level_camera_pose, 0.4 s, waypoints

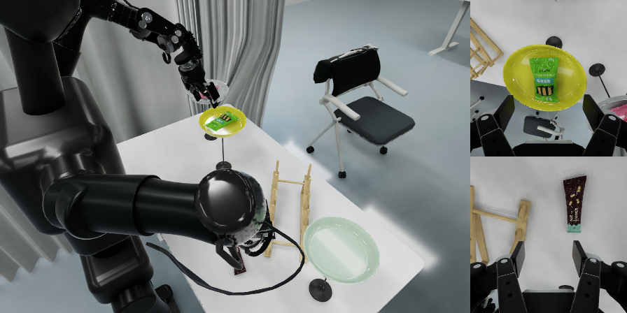R 43 757 443, 9 92 39, -99 12 -7, 59. L -98 559 868, 28 95 12, -71 12 70, 87. Camera 901, 0 68 73, 100 0 0
R511689361509592539401512493059 L476640467528595512429512570087

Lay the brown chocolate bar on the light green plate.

R502708368493586550401499487065
